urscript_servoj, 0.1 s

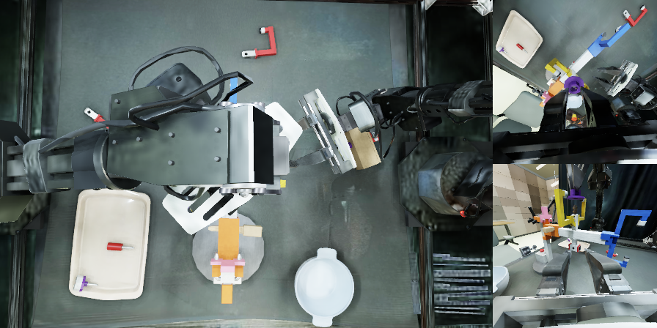R joints -39 16 55 -64 -89 15, 47 -87 156, -45 89 11, 89 45 4, 27. L joints 3 34 -64 -3 120 -132, 2 -10 287, -4 3 -100, 68 -74 -5, 23. Camera -3 -2 699, 7 -5 -100, 0 -100 5
servoj([-0.6788, 0.2828, 0.9607, -1.1220, -1.5476, 0.2540]) # right
rq_move(156) # right
servoj([0.0500, 0.5947, -1.1200, -0.0528, 2.0959, -2.3110]) # left
rq_move(169) # left

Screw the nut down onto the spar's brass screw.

rq_move(153) # right
servoj([0.0437, 0.5705, -1.1210, -0.0463, 2.0963, -2.3132]) # left
rq_move(255) # left
